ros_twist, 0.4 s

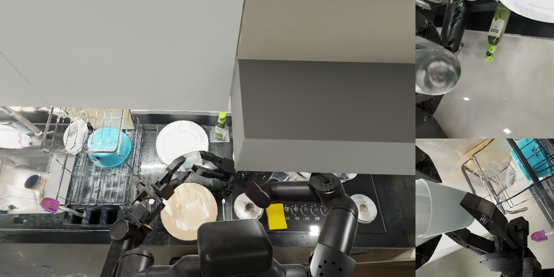R 426 94 262, 21 94 27, -87 5 48, 73. L 421 121 249, 75 -66 6, 16 27 95, 66. Camera 36 54 1279, 43 -1 -90, -1 -100 1

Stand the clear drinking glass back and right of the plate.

right_twist: {linear: {x: 0.001, y: 0.000, z: 0.003}, angular: {x: 0.00, y: 0.00, z: 0.00}}
right_gripper: {position: 0.032}
left_twist: {linear: {x: -0.002, y: -0.003, z: 0.000}, angular: {x: 0.00, y: -0.01, z: -0.03}}
left_gripper: {position: 0.089}
